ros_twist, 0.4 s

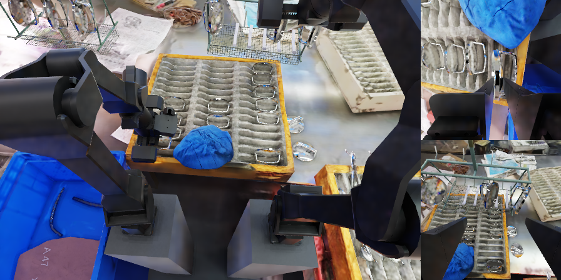R 355 -157 478, 75 -1 -66, 0 -100 1, 86. L 252 183 170, 27 -4 -96, -96 0 -27, 11. Camera -118 -1 737, 54 3 -84, 6 -100 1

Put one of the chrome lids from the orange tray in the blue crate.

right_twist: {linear: {x: 0.000, y: 0.000, z: 0.000}, angular: {x: 0.00, y: 0.00, z: 0.00}}
right_gripper: {position: 0.086}
left_twist: {linear: {x: -0.002, y: 0.002, z: 0.013}, angular: {x: 0.01, y: 0.00, z: 0.01}}
left_gripper: {position: 0.004}
